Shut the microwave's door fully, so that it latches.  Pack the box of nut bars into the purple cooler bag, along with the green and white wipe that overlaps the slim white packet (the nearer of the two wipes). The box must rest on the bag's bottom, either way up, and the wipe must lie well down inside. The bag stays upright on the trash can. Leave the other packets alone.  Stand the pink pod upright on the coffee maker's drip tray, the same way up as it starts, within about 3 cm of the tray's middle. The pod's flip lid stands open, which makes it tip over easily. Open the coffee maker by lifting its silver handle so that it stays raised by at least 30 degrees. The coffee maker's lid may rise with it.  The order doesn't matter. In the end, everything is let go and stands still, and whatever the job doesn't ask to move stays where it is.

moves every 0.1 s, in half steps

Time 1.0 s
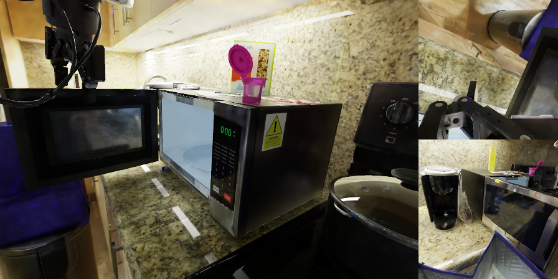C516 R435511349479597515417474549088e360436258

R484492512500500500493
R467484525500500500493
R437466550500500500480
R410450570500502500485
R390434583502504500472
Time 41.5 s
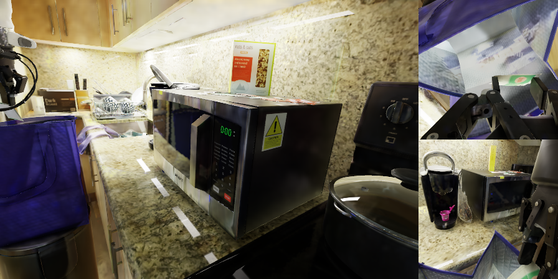C516 R340524409480597512403482485041e357437283

R500486506498508498490
R500488504498506498490
R500492500
R502496496
R504500494
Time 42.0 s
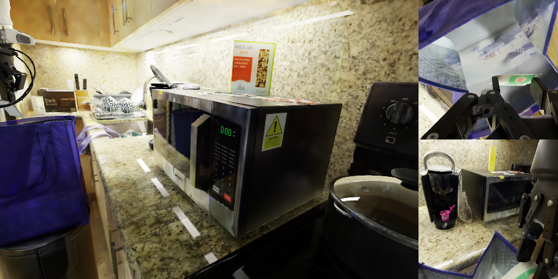C516 R339522410482597513402483488041e357437283

R504502494
R504500494
R502500496
hold
hold
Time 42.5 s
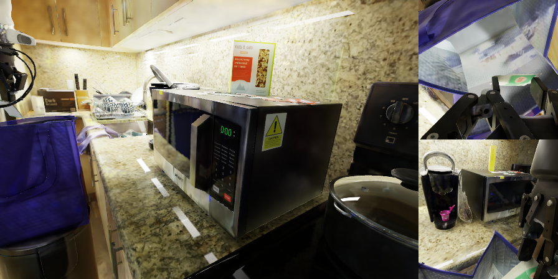C516 R340522409481598512402483488041e358437284

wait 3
R498520502496498502490
R496542506494496504490
R492574512490494508490
R488598518488492512490
R483612524488492514490
R479618532488492514490
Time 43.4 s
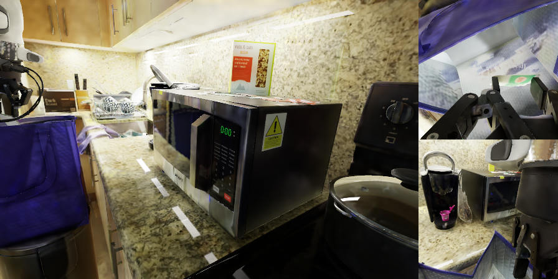C516 R340535409479598503403479485041e365440292

R469618537490488514490
R461616539492484514490
R453616543496476510490
R449616543498472508490
R447616543498466506490
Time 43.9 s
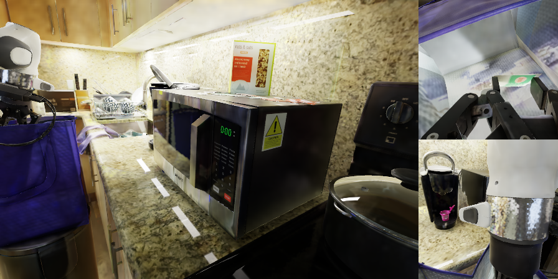C516 R336555412475597493407474474041e378448308

R447616541500464504490
R451618539504464500490
R457622533506466496490
R463624525510470488490
R468624517512472482490
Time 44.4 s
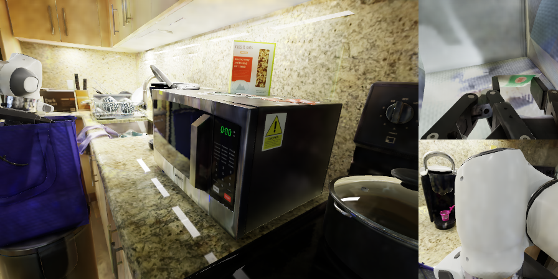C516 R331576416481597489413478457041e381460322

R474618511512476482490
R478610505510482482490
R484596504504488484490
R490586502500494486490
R492578502496498490490
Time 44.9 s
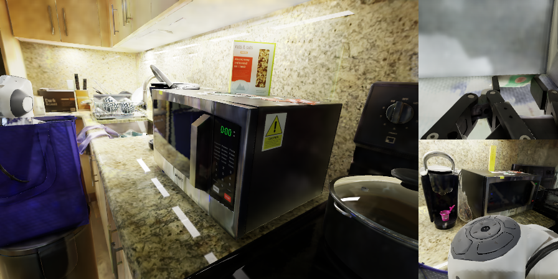C516 R330593416492599488416487448041e377467330

R494576500492500492490
R496574498490500492490
R498572494488500492490
R494552496490500494490
R490534498494500494490
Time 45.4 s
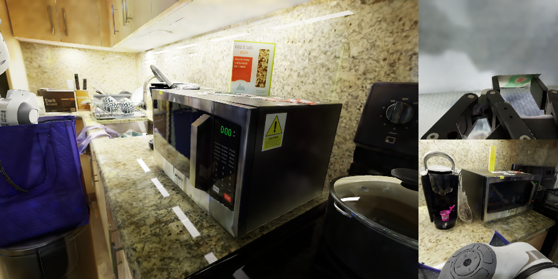C516 R332604415494598482415486449041e376473335

R488520500498500496514
R488512500500498496513
R488510498500498494513
R488510496500498494508
R490510494
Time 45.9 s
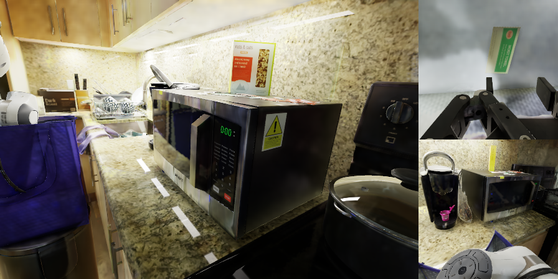C516 R331605415496598482415487449054e375475336

R492506496
hold
R504500502
R506500502
R504500500
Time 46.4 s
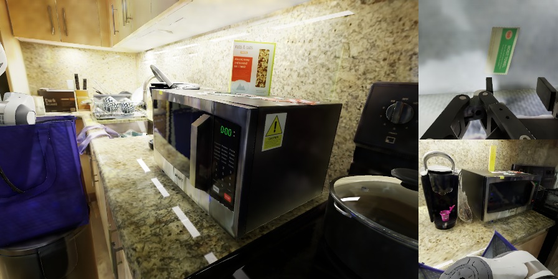C516 R330606415497598482415488449055e373474336

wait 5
R496480508508500504500
R492460518516500504500
R487426534530502507500
R485398540540502509500
R489376534542508511500
